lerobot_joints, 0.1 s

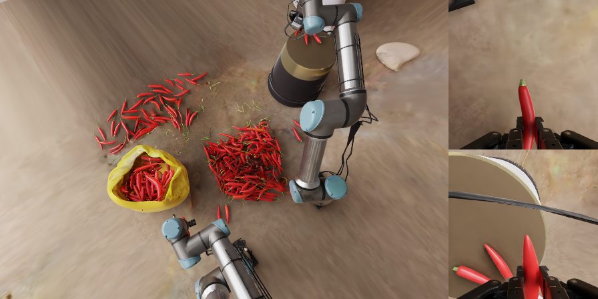R joints 58 -54 37 -91 -101 36, 719 -658 413, 15 -32 -94, 93 35 3, 22. L joints 84 -110 140 -120 -90 12, 308 399 117, 1 0 -100, 31 95 0, 16. Camera 200 232 1328, 24 -19 -95, -61 -79 0
{"right_j1.pos": 57.7, "right_j2.pos": -53.9, "right_j3.pos": 37.5, "right_j4.pos": -91.0, "right_j5.pos": -100.8, "right_j6.pos": 35.6, "right_grip.pos": 25, "left_j1.pos": 83.8, "left_j2.pos": -110.3, "left_j3.pos": 139.7, "left_j4.pos": -119.8, "left_j5.pos": -90.2, "left_j6.pos": 11.8, "left_grip.pos": 19}

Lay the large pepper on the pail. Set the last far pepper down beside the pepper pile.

{"right_j1.pos": 57.7, "right_j2.pos": -53.9, "right_j3.pos": 37.5, "right_j4.pos": -91.0, "right_j5.pos": -100.8, "right_j6.pos": 35.6, "right_grip.pos": 26, "left_j1.pos": 62.7, "left_j2.pos": -114.4, "left_j3.pos": 147.2, "left_j4.pos": -123.8, "left_j5.pos": -90.0, "left_j6.pos": 6.0, "left_grip.pos": 19}
